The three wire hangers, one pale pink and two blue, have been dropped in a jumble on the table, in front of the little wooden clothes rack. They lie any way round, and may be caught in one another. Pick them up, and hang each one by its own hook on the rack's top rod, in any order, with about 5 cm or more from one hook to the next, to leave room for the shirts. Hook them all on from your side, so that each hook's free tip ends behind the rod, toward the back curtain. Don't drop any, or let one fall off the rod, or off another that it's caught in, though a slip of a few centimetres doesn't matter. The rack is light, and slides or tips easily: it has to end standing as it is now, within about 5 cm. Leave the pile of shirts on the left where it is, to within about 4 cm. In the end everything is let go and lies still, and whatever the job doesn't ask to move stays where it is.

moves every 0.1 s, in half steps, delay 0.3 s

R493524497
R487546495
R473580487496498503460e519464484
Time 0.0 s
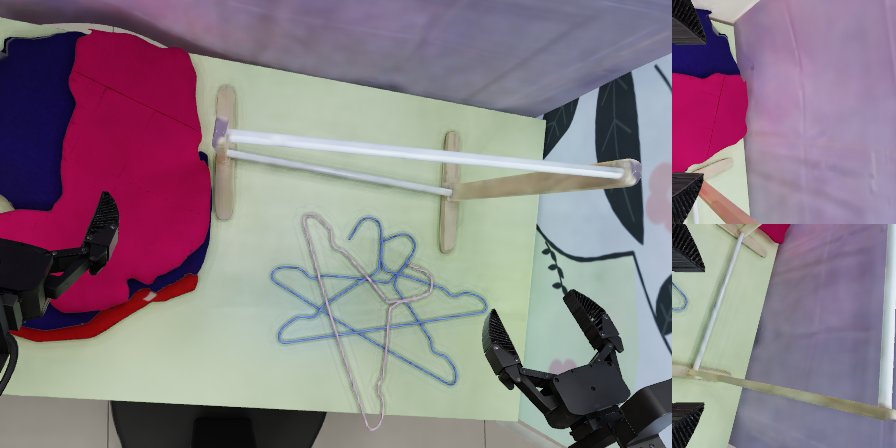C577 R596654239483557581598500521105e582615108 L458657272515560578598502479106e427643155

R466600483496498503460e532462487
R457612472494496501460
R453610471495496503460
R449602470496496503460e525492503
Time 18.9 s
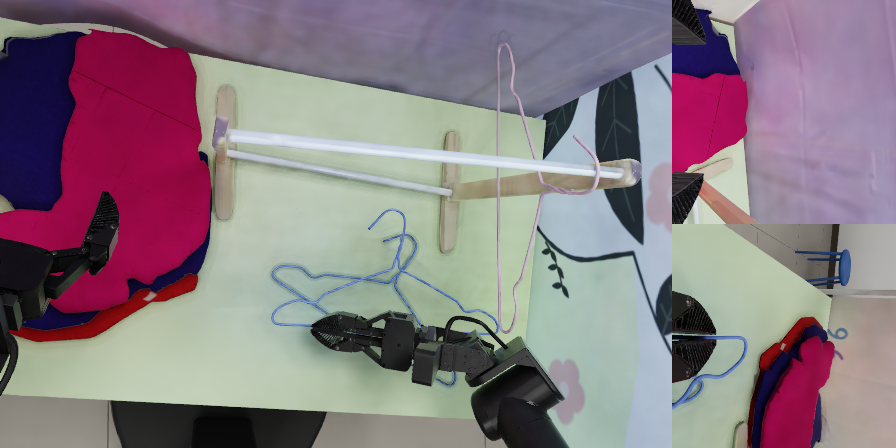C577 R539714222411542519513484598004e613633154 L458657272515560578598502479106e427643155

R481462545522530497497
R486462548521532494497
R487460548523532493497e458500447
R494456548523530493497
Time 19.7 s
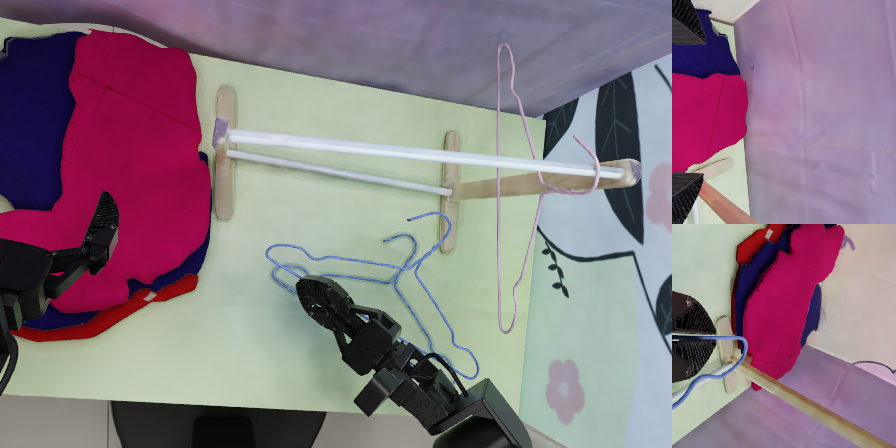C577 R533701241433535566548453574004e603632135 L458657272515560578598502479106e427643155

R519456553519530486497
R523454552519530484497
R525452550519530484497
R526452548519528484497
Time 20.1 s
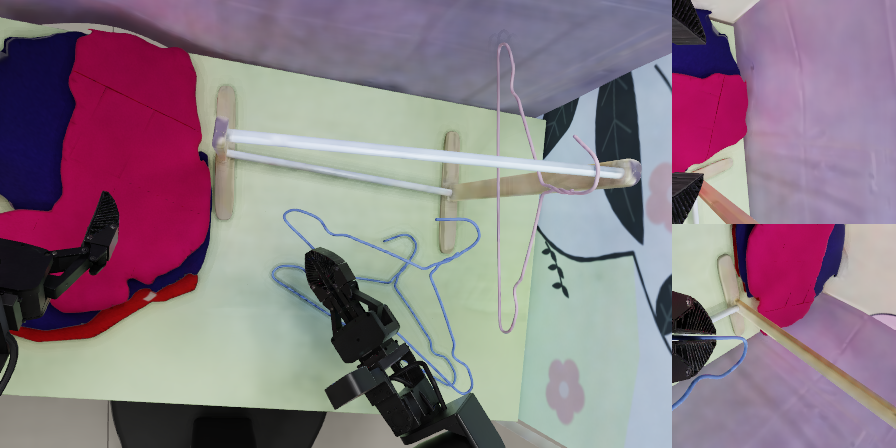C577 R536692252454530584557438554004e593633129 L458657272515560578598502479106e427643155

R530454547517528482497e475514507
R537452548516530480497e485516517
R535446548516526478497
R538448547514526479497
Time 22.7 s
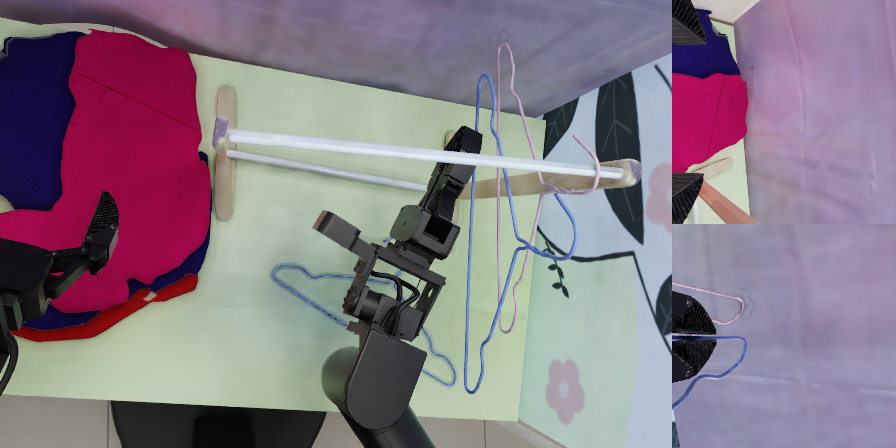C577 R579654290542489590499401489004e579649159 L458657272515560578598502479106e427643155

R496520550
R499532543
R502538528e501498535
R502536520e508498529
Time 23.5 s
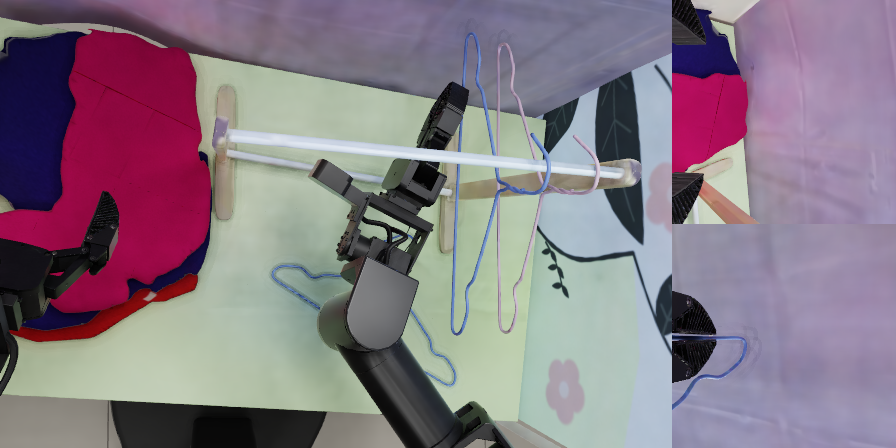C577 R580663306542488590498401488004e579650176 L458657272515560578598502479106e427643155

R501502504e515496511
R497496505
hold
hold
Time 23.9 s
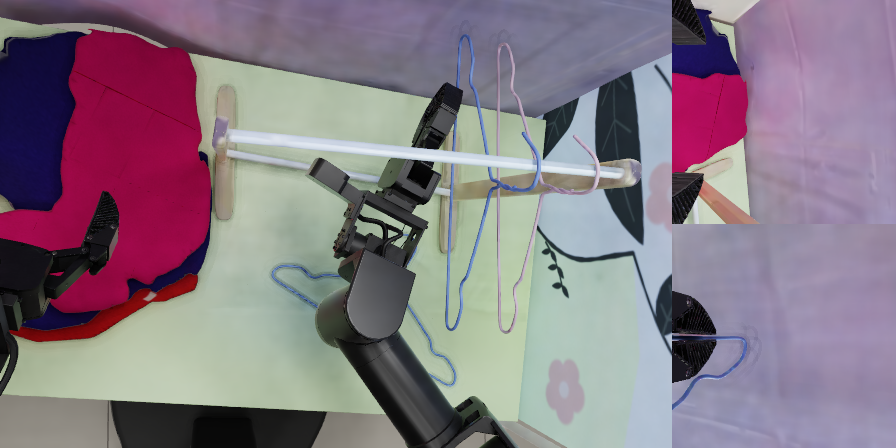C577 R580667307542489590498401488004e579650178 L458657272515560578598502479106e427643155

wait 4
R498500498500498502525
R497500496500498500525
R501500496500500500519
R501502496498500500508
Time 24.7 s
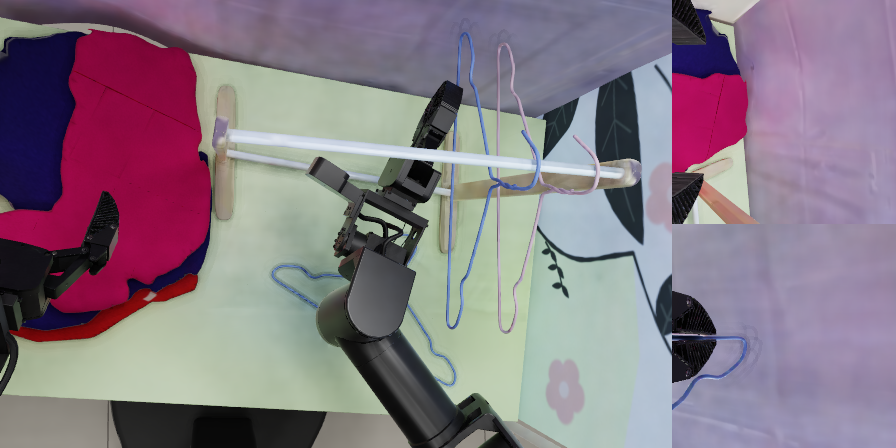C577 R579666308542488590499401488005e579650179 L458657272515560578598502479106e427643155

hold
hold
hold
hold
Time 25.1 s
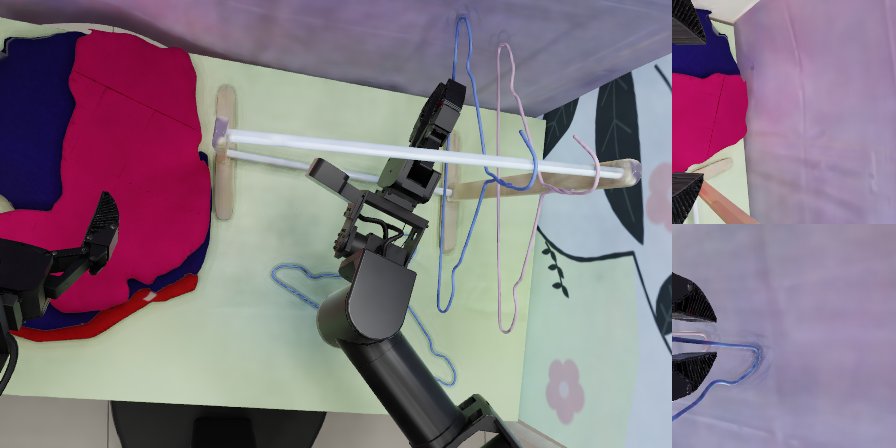C577 R579666308541489590499401488027e580650179 L458657272515560578598502479106e427643155

R489504478
R480506455
R465524430495496507500
R456536415490494512500
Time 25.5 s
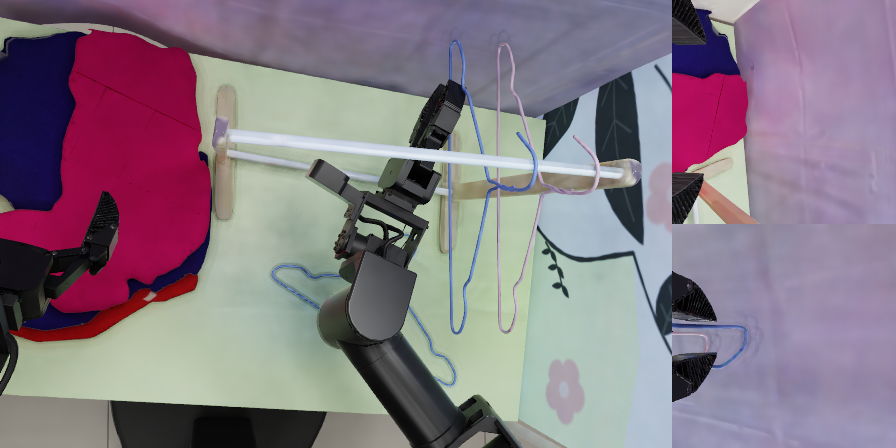C577 R579666307541489590499401488027e580650177 L458657272515560578598502479106e427643155

R462550428484490520500e529492443
R471558449478486529500e544488456
R477552458478484529500
R473552457479482529500
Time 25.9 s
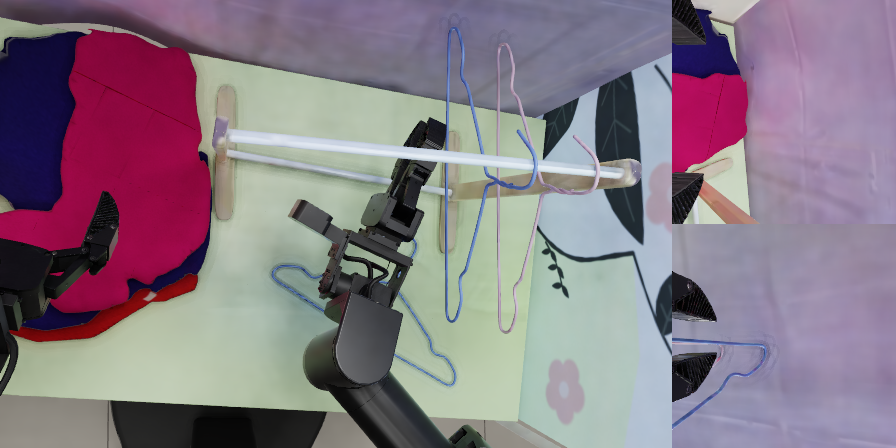C577 R572672293539496592505400493027e581650167 L458657272515560578598502479106e427643155

R478556455479484529500
R480554453479486529500
R480552451479484529500
R481550449479484529500
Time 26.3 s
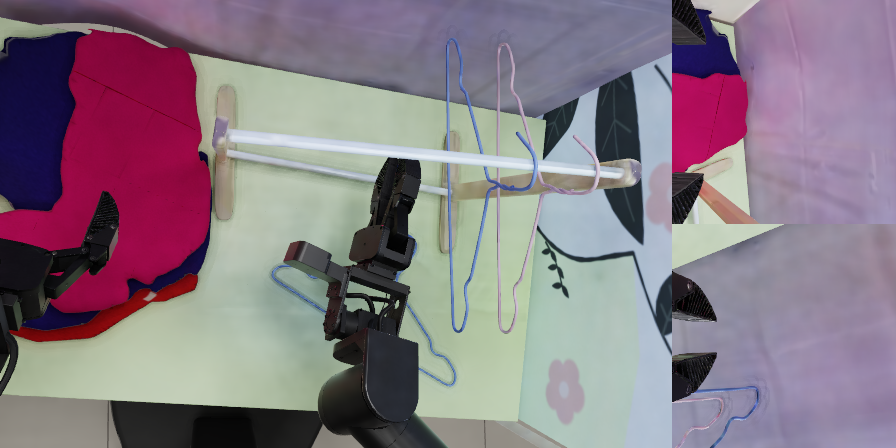C577 R566684284526518595526404511027e589647158 L458657272515560578598502479106e427643155

R485548448479484529500
R483546446479484529500
R486544444479484527494
R486542442479484529494
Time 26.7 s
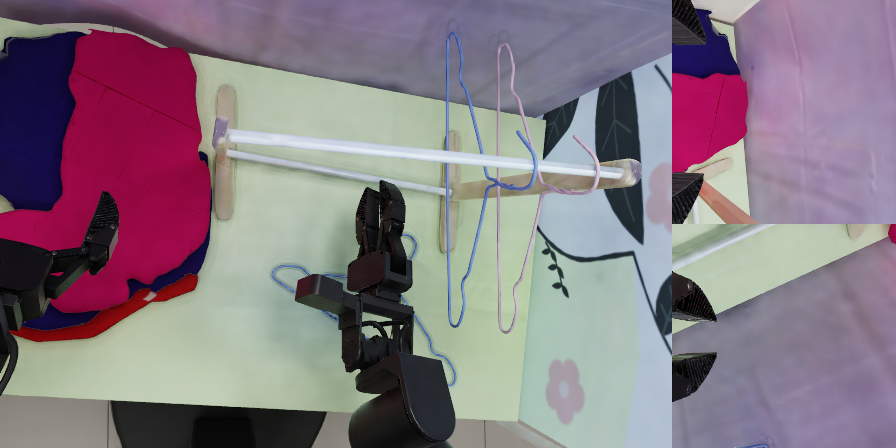C577 R561695274509537593544415529027e597641150 L458657272515560578598502479106e427643155

R490540441479484529495
R492538440481484528500
R495536438481484528500
R498536433479484527500
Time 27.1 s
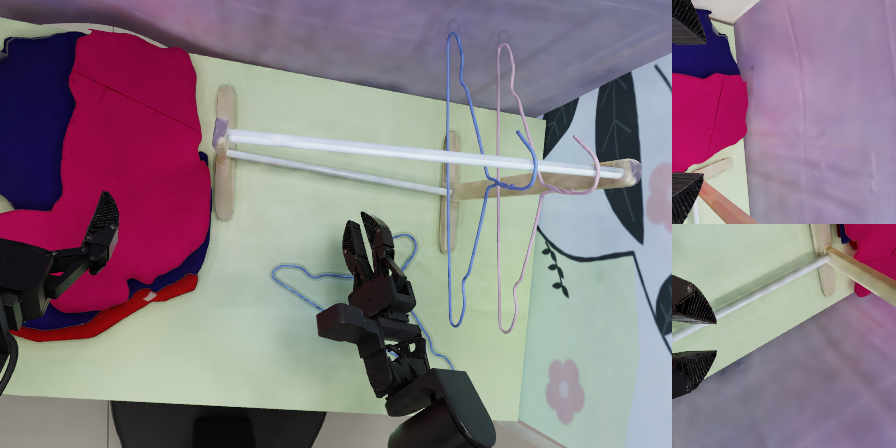C577 R556704262488550586557433548023e606634144 L458657272515560578598502479106e427643155

R502532432481484526500
R502530432481484528500
R508528429481482528500
R510524430483482528500
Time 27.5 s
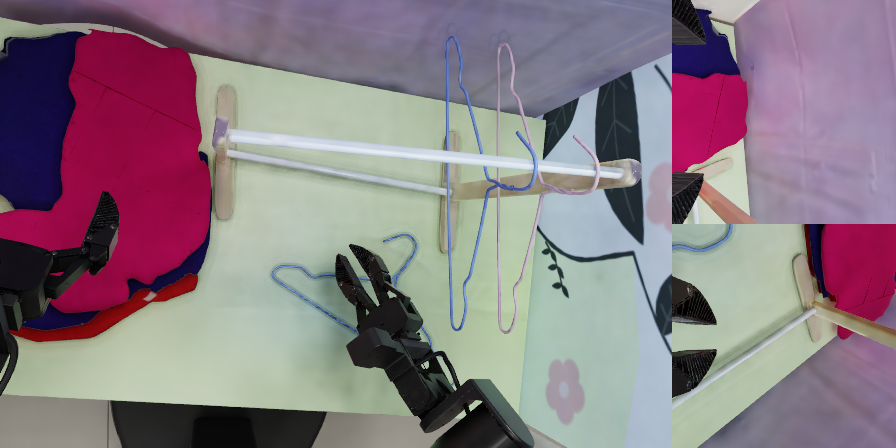C577 R553711249465556575563454563022e615626141 L458657272515560578598502479106e427643155

R516522429483484528500e512486499
R517520427481484528500e504494499
R521514436485486524500
R522512448488488521500
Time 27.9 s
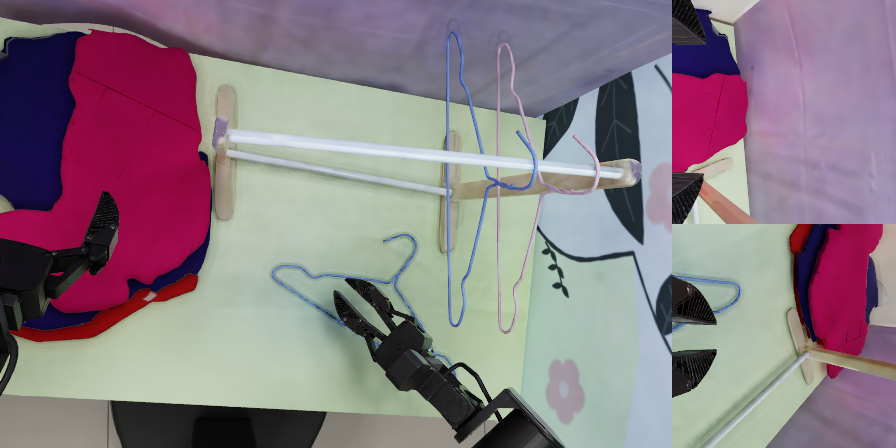C577 R552715234443554562561478576022e620621142 L458657272515560578598502479106e427643155

R517508462491490516500
R515506472494494511500
R506502489497498505500
R502504500
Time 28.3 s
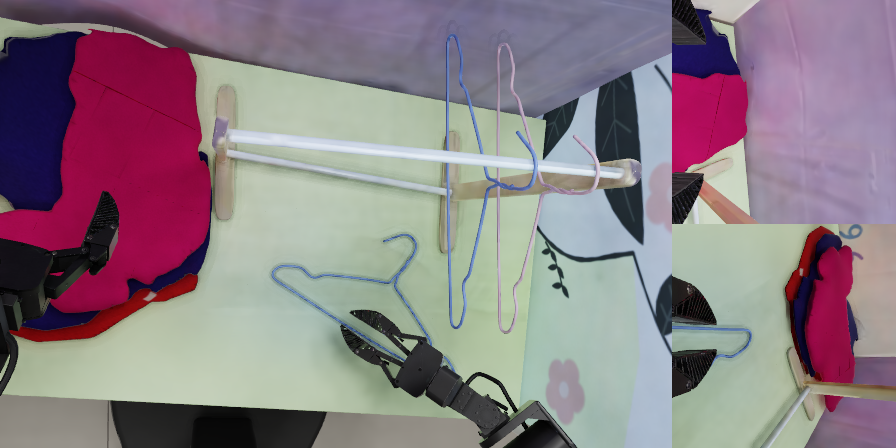C577 R555717221428549549555497584022e621621142 L458657272515560578598502479106e427643155

hold
hold
hold
R497516505
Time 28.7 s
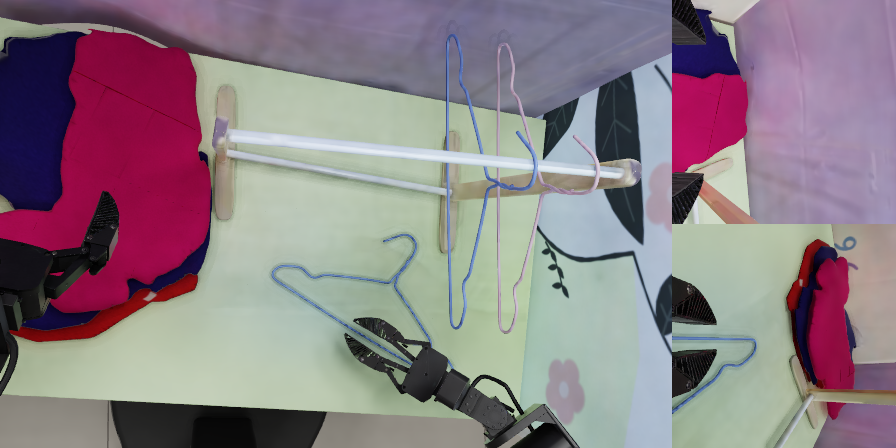C577 R556718218425547547553500585022e620622143 L458657272515560578598502479106e427643155

R493532506
R489544506
R488550509
R490550510
R490546510
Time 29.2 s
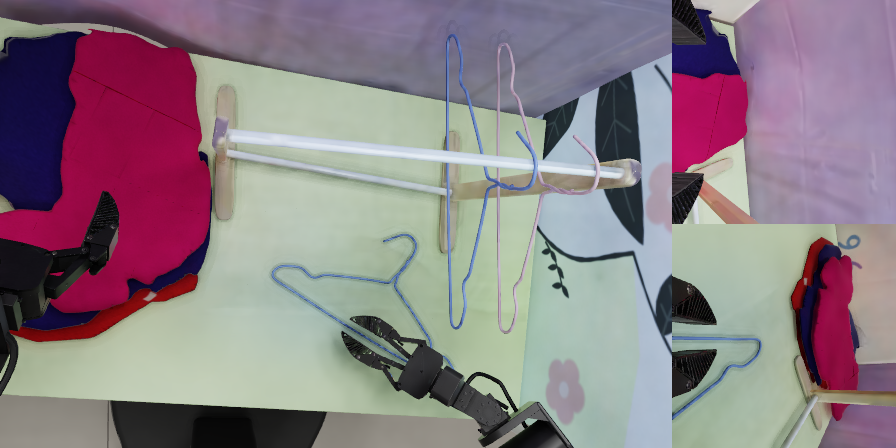C577 R556722219425548547553500585022e617625144 L458657272515560578598502479106e427643155

R494534509
R495524507
R497514505
R496508503
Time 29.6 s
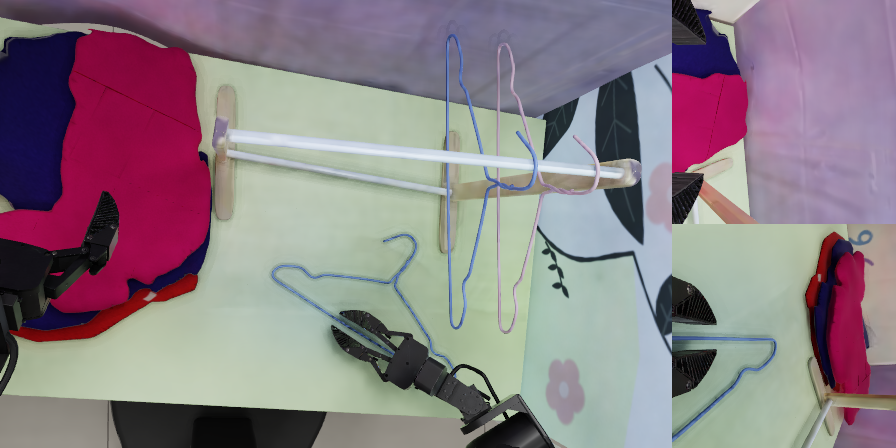C577 R554731220425547547553500585022e610633147 L458657272515560578598502479106e427643155

R500506498500500500478
R501506496500500500478
R503506495498500498486
R504506497
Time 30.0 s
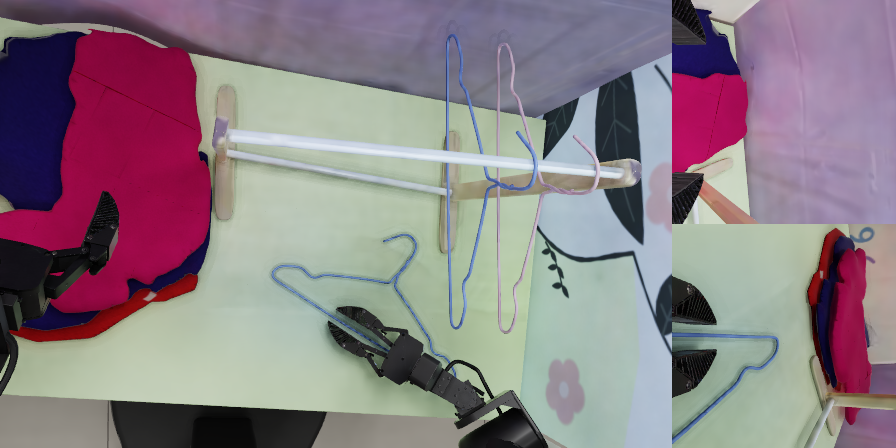C577 R553733222425546547553500585018e608636149 L458657272515560578598502479106e427643155

R504506497
R503506495
R503498495
R504490497
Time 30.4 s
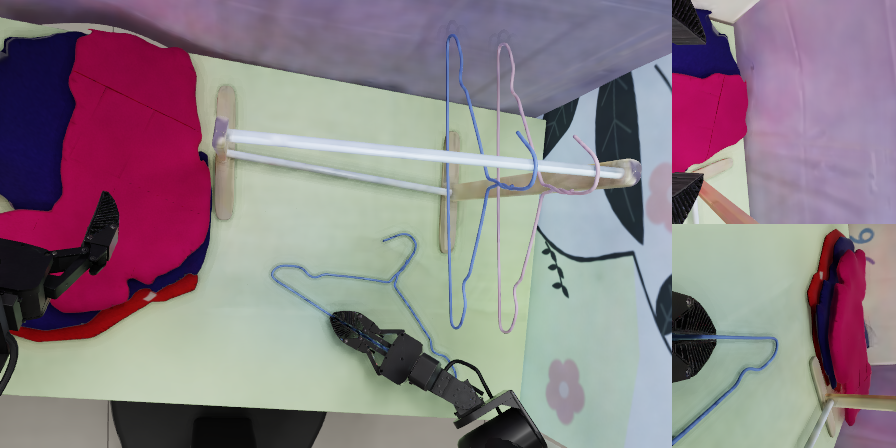C577 R552733222425546547553500585003e608636149 L458657272515560578598502479106e427643155

R502472498
R498456502
R496454503
R496462501e512480481
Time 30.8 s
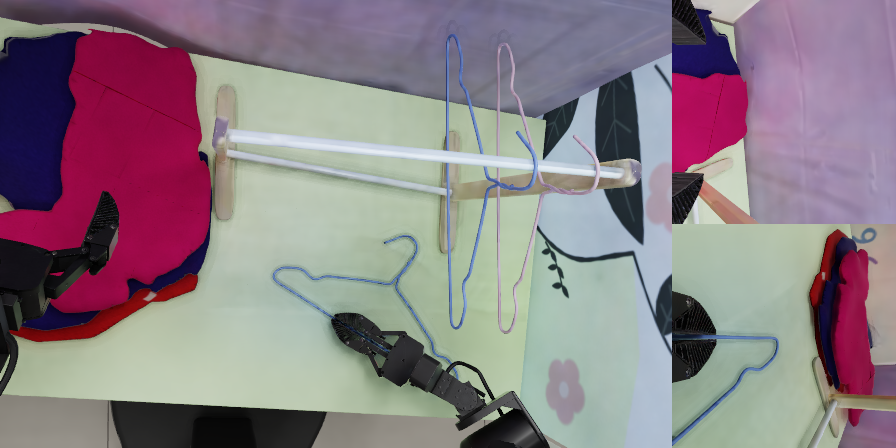C577 R553733221426548547553501584003e609634148 L458657272515560578598502479106e427643155

R496476503e503492487
R496486503
R495492503
R495494503
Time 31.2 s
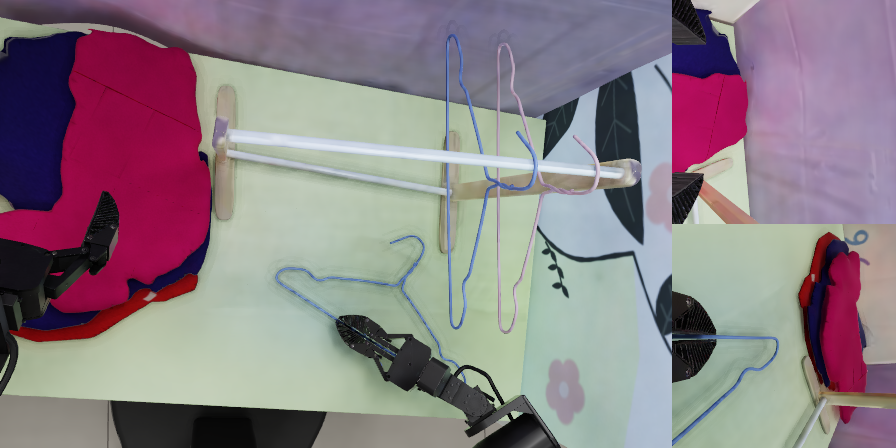C577 R554726220426548547554501584003e613629145 L458657272515560578598502479106e427643155

R495494505
R495494505
R496494503
R498496502
R498496502
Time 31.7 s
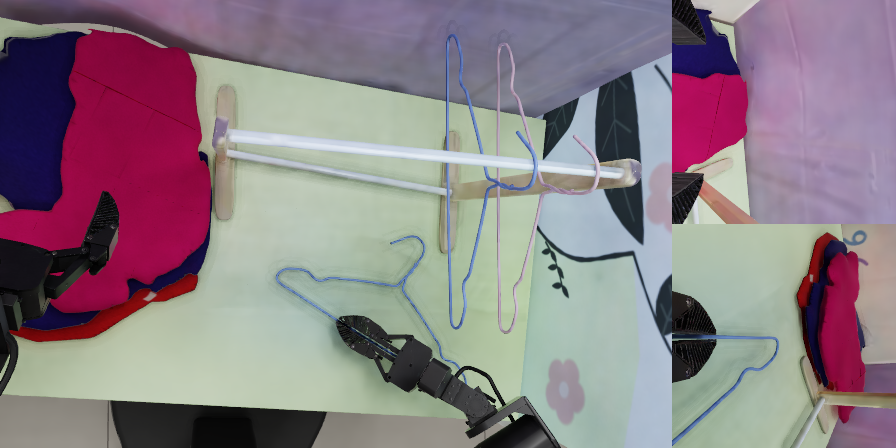C577 R553726220426548547554501584003e613629144 L458657272515560578598502479106e427643155

hold
hold
hold
hold
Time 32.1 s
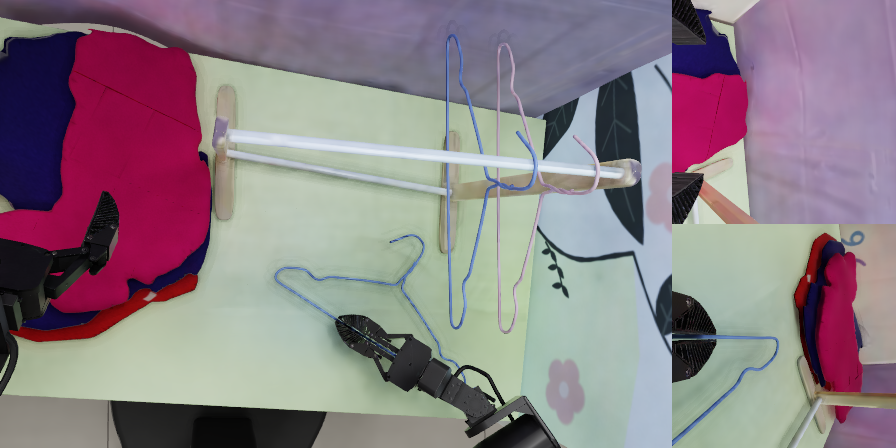C577 R553725221425547547553500585003e614629144 L458657272515560578598502479106e427643155

R498486500
R495468503502502500497
R473456518509506496497
R451452529513510493497
R436454534517514492497
R432460539521516492497
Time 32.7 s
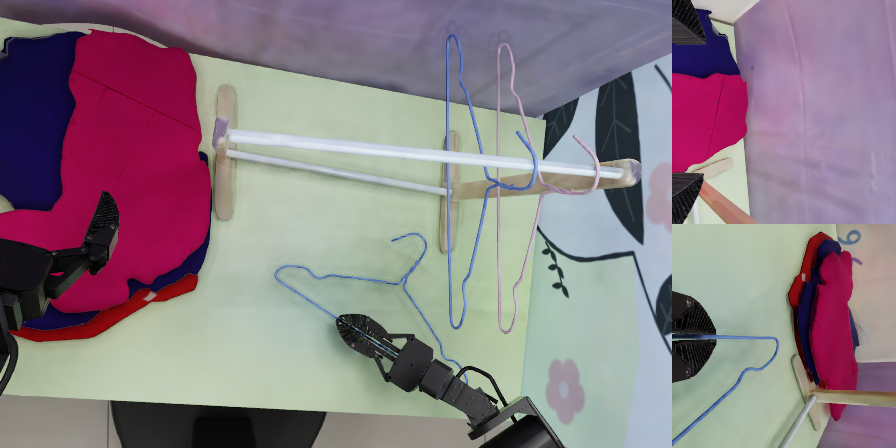C577 R552721222427548549555498584003e615627142 L458657272515560578598502479106e427643155

R434464536518518490497
R440466535518518490497
R448468533518516490497
R454472532518516488497
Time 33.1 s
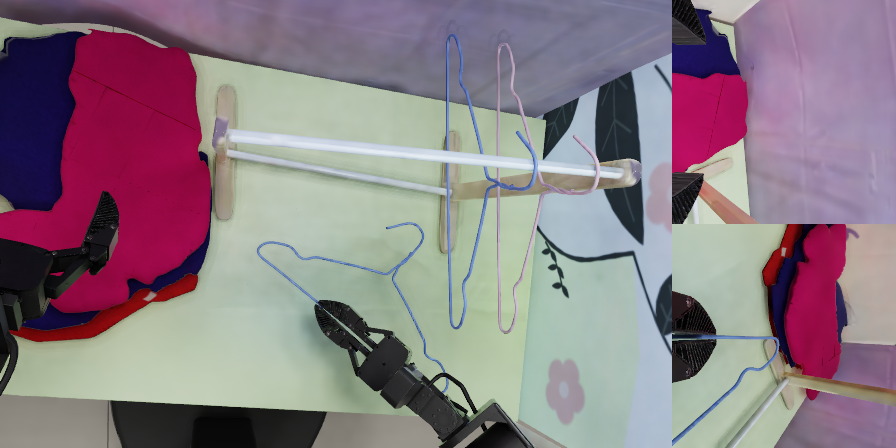C577 R539713231438546564563481575003e611627137 L458657272515560578598502479106e427643155

R461476531518518486497e444520475
R465478528516518488497e440520478
R473480526516518487497
R479480525515516485497
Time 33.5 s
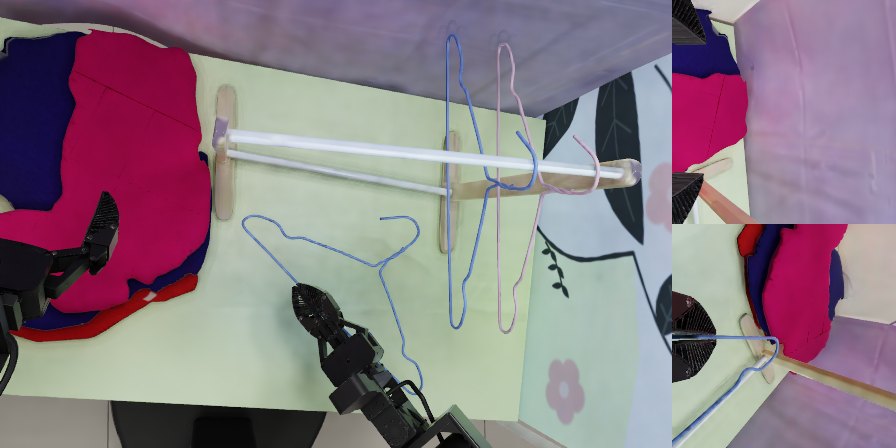C577 R532708238450542575568466565003e603630133 L458657272515560578598502479106e427643155

R483480524516516487497
R489482525515516485497
R497486523515516483497
R501484522515516483497
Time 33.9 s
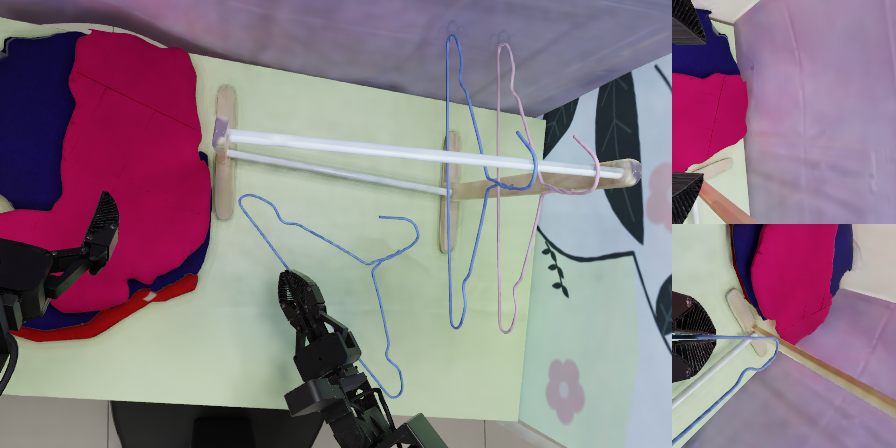C577 R528704243465538586571451551003e592633129 L458657272515560578598502479106e427643155

R504486520513516483497
R508484521513516483497
R514484519512516481497e484514513
R518482519512516481497e490514519
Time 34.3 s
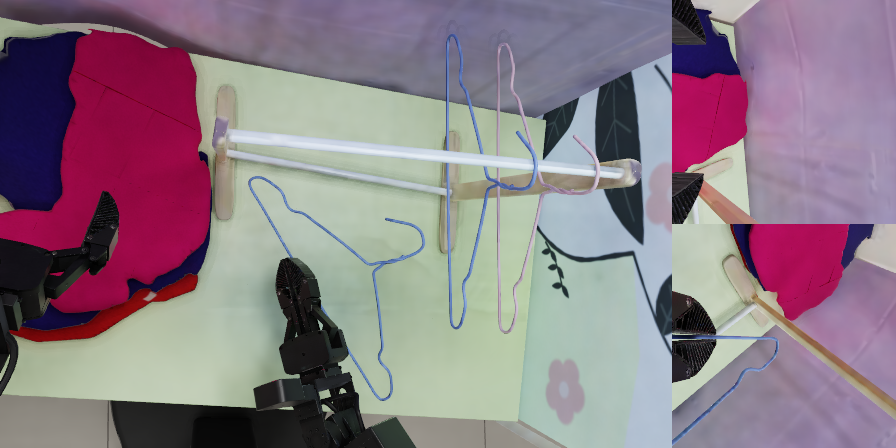C577 R528701248480531593568436536003e584636129 L458657272515560578598502479106e427643155

R518478519514514481497
R522478518512516481497
R526476519510516480497
R528472519510516480497e496514521
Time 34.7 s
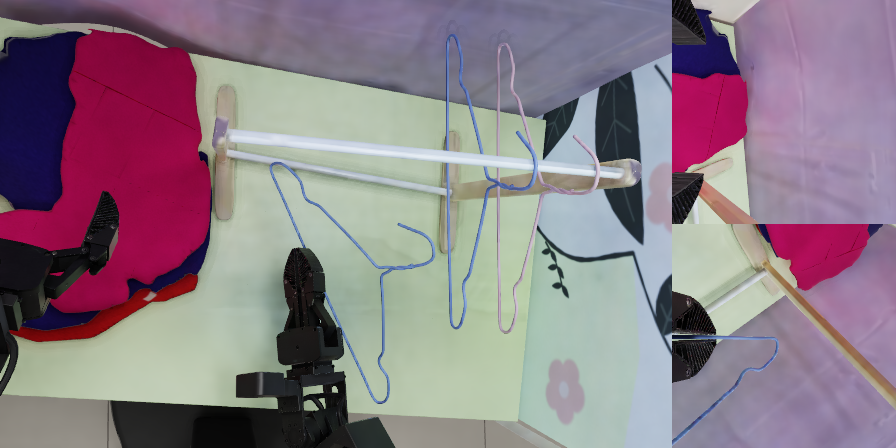C577 R533697252496524597561424522003e580638130 L458657272515560578598502479106e427643155

R533468520510516480497e505514525
R529462522512512477497
R534456524512514477497
R537458523508516478497
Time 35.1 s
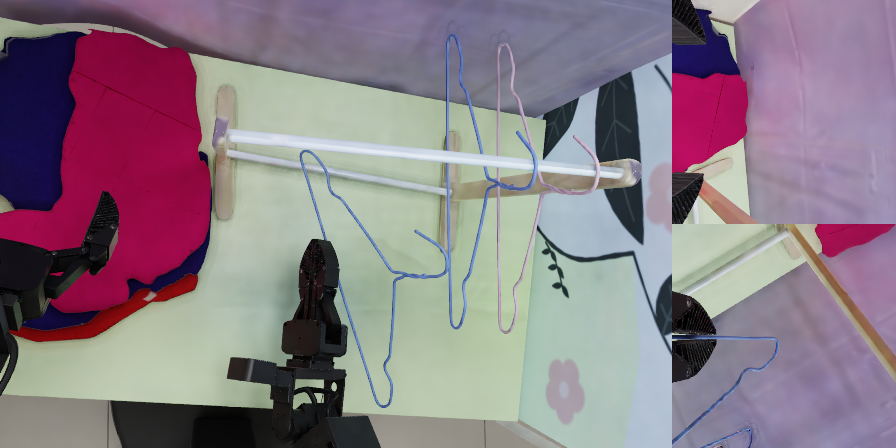C577 R540693255511517598550414509003e576640132 L458657272515560578598502479106e427643155

R537450523508514478497e504514528
R536444525508514478497e511516534
R535434531510514478497
R533430532510514478497
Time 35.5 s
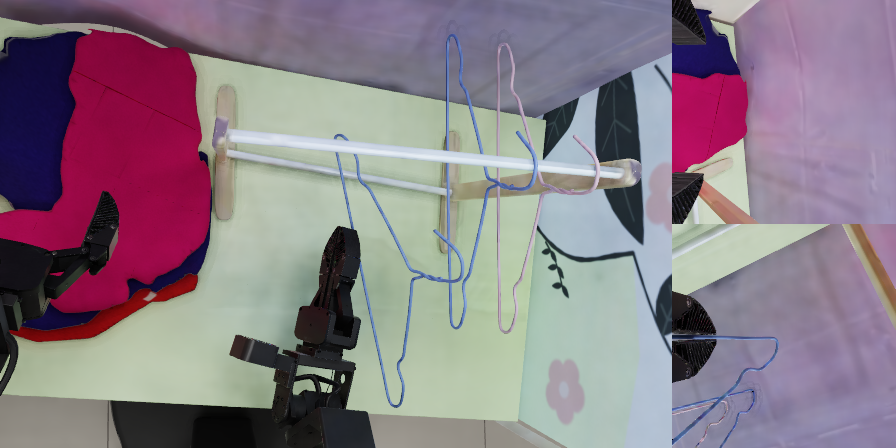C577 R548685259524507597535406499003e574642136 L458657272515560578598502479106e427643155

R533426532508512478497
R529426533506512480497e515518552
R523432530505510483497e518518556
R514434530505506485497
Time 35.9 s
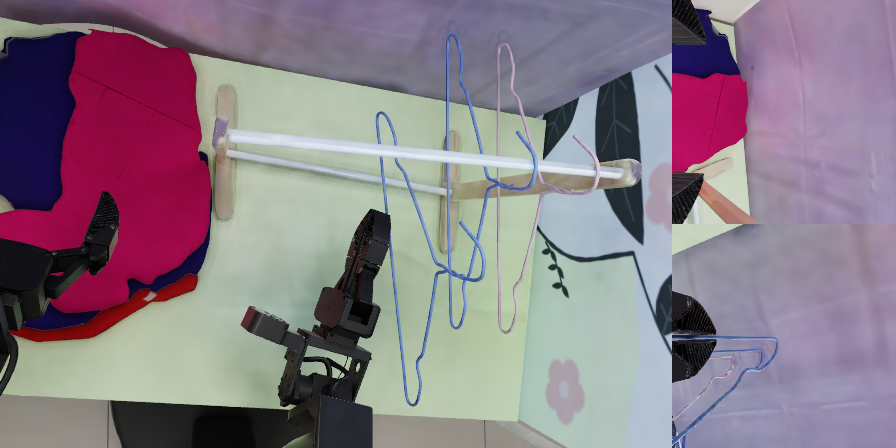C577 R557672265534497594517402491003e575645142 L458657272515560578598502479106e427643155

R508452521504506491497
R505466515505504493497
R500484508
R498494502
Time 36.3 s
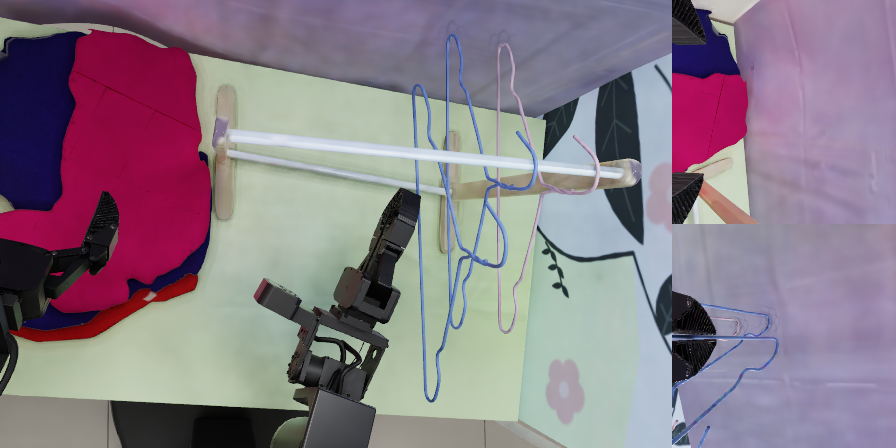C577 R562659270540491591504401488003e578648150 L458657272515560578598502479106e427643155

hold
hold
R497498513
R495498526
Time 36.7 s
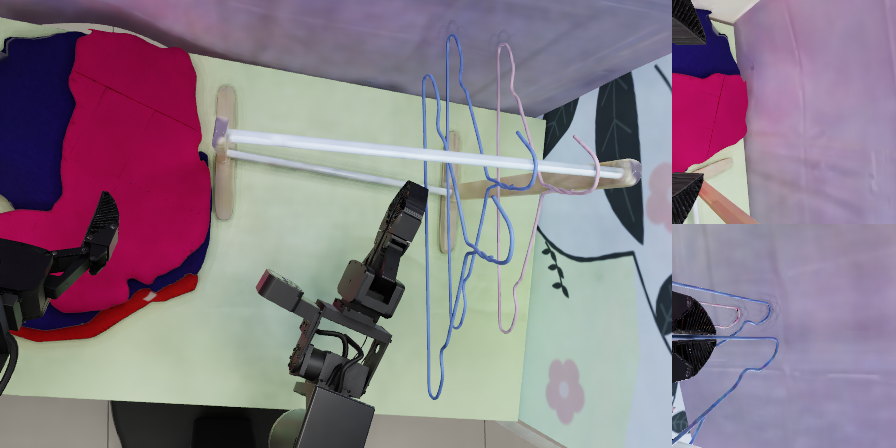C577 R562656272541488590502401487003e577648153 L458657272515560578598502479106e427643155

R495498544
R495498554500500502497
R496502558
R495508556
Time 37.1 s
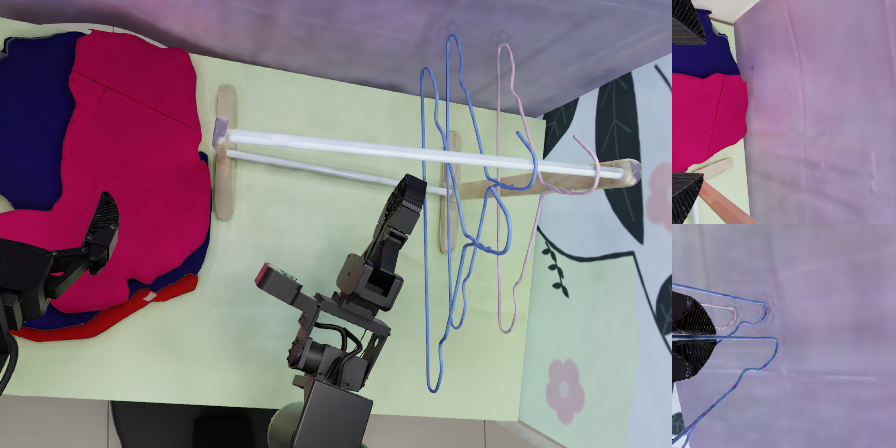C577 R562656275541489591501401487003e577649156 L458657272515560578598502479106e427643155

R498522549
R498532541
R500536529
R500534518e502502528
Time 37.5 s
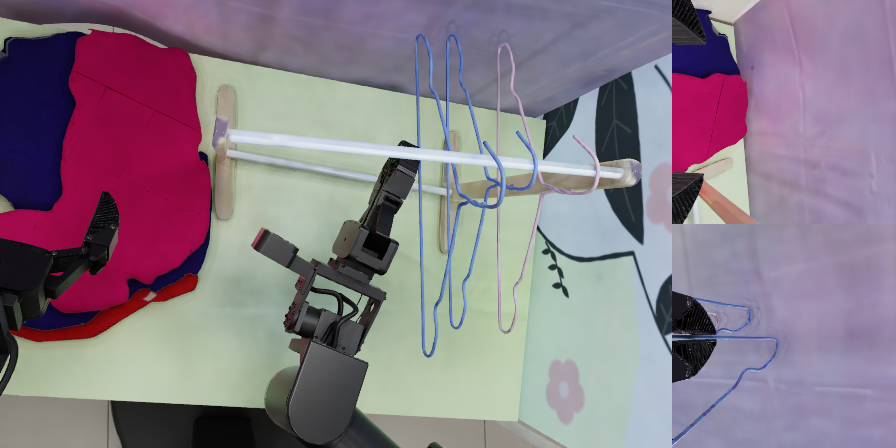C577 R561658286541489591502401487003e574651163 L458657272515560578598502479106e427643155

R501530512e510500527
R498518511
R497512507
R499508504
